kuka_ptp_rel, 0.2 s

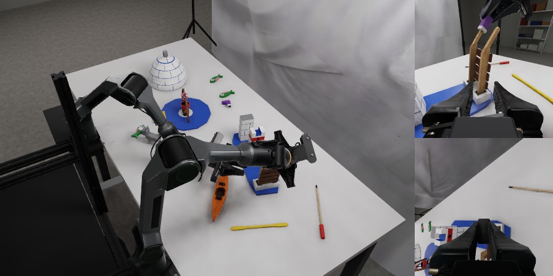R joints -25 103 -73 45 35 -13, 472 -278 186, 63 33 -71, -23 -79 -57, 16. L joints -49 141 -74 0 -54 -1, 384 -161 85, 64 -76 -12, -77 -64 1, 31. Camera -127 -825 1009, 36 63 -69, 86 -50 0

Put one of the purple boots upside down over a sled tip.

R: PTP_REL {A1 -0.05, A2 -0.04, A3 0.05, A4 0.07, A5 0.02, A6 -0.07}
R: GRIP(2.0)
L: GRIP(31.7)
